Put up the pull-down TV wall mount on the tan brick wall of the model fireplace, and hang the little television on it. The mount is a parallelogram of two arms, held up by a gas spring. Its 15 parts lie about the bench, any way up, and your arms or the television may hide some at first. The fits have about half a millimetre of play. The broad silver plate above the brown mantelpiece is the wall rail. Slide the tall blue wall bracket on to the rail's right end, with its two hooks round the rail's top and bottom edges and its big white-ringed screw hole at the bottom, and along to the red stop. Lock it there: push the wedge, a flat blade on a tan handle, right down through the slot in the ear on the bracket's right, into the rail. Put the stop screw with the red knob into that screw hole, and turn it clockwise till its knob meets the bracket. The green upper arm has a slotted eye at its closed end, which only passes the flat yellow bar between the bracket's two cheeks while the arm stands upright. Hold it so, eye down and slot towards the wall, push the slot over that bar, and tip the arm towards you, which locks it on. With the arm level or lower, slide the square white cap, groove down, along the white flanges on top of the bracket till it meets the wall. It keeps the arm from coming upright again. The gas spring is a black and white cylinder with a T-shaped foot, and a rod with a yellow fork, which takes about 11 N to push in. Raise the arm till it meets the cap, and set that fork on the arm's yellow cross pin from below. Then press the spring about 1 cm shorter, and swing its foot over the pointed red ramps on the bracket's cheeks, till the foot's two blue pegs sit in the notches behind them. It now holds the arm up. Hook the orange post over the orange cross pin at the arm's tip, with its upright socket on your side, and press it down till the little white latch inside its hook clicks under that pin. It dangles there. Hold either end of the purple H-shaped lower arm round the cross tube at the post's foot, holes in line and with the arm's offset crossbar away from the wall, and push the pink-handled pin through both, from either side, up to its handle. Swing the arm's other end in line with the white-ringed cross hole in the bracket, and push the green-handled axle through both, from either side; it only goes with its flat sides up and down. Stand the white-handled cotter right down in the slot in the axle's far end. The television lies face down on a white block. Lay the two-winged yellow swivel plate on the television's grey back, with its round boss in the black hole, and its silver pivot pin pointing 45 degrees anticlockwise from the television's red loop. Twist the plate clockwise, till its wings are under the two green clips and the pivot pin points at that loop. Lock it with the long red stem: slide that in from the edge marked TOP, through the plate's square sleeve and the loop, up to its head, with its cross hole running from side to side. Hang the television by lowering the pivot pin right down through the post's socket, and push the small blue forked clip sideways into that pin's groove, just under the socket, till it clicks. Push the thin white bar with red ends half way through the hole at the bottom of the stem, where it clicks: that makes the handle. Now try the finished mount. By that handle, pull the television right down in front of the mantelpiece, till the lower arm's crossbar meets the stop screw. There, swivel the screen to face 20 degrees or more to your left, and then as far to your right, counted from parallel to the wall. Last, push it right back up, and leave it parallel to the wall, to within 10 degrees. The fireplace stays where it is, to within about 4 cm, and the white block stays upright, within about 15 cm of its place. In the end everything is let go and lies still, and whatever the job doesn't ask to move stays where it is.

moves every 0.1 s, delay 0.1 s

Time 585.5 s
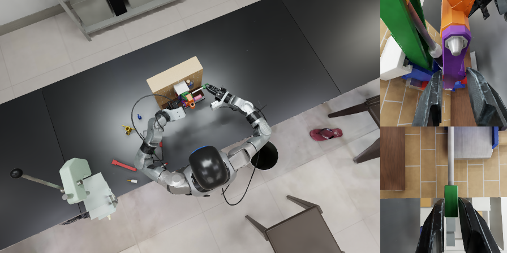C578 R517759358415500552501400503014e583751298 L489747334561539569540559430024e446749264

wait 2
R498501499501500500505
R496501498
R496501498
R496501498
R495502498
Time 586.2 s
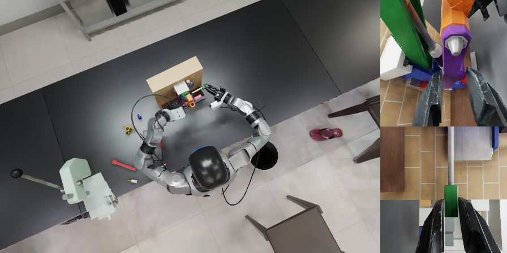C578 R516759358415500552501400502014e583752298 L489747334561539569540559430024e446749264

R495502497
R494502497
R494502496
R494502496
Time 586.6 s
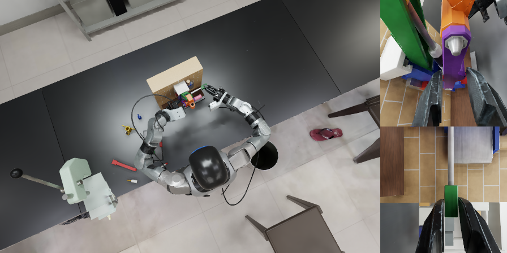C578 R515759358415500553501400502014e583752298 L489747334561539569540559430024e446749264

R494502496
R496501497
R497501497
R498501498
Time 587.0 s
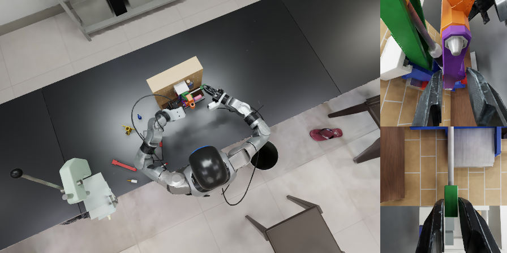C578 R514760357415500553501400502014e583753298 L489747334561539569540559430024e446749264

R498501498
R498501498
R498501498
R498501498
R498501498
R498500499
R498500499
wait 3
L500501499500500500514
L500501499500500499507
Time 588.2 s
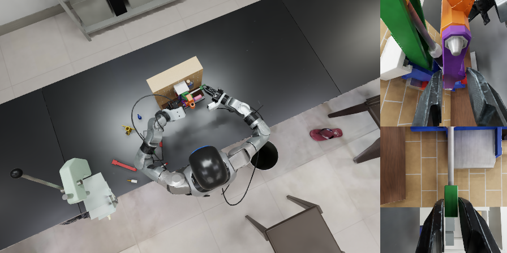C578 R514760357415500553501400502014e582753298 L489747334561539569540559430025e446749264

L500501498
L499502499
L498501499
L498501499
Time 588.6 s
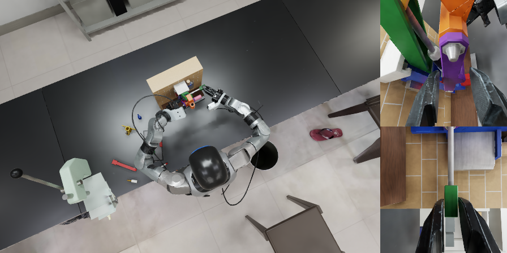C578 R513760357415500553501400502014e582753298 L490747334562538569540560430031e447749264

L497501499
L497501499
L497502499
L497501499
L497501499
L497502499
L497501499
L497501499
L497502499
L497501499
L497501499
L497501499
L497502499
L497502499
L498501499
L498501499
L498501499
L498500499
L498500499
L498501499
L498501499
R499500498501499499500 L498500499
R498500497 L498500499
R497500497502498499500 L498501499
R496500497 L498501499
R495501496 L498501499
R495502496 L498501499
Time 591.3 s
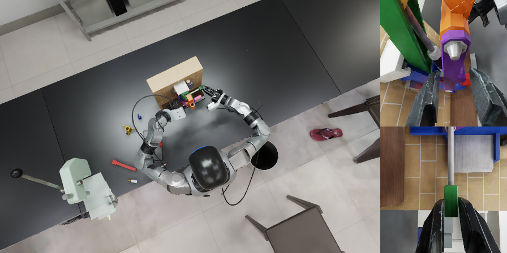C578 R513759357414500552501400500014e582753298 L490747334562538569540559430031e447749264

R494502495 L498501499
R494502495
R494502495
R494502495
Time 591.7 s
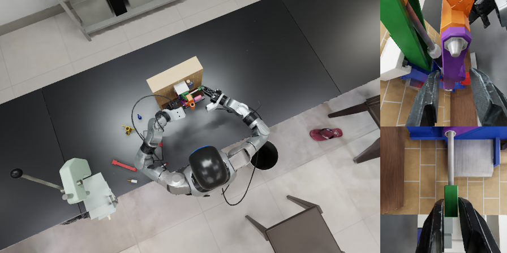C578 R511759356414499552501400500014e582753298 L489747334561539569541559430031e446749264

R494502495
R494502495
R494501495
R494502495
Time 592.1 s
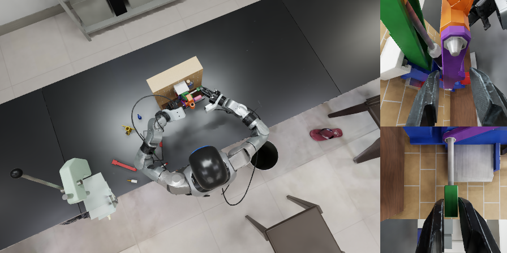C578 R510759355414499552501400500014e581754298 L489747334561539569541559430031e446749264

R493502495
R493502494
R493501495
R492501494
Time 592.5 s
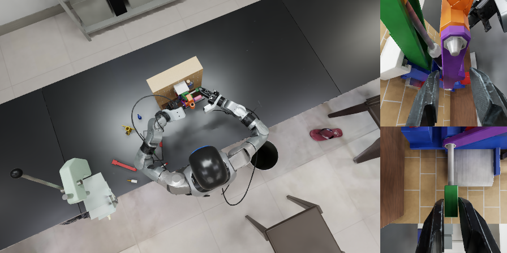C578 R508759354415499552501400500014e581755298 L489747334561539569541559430031e446749264

R492502494
R500500500500500500500
hold
hold
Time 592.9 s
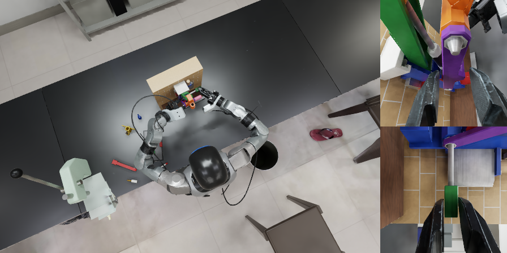C578 R508759354415499553501400500014e581755298 L489747334561539569541559430031e446749264

hold
hold
R501500498
R502501498499499499500
R503501497
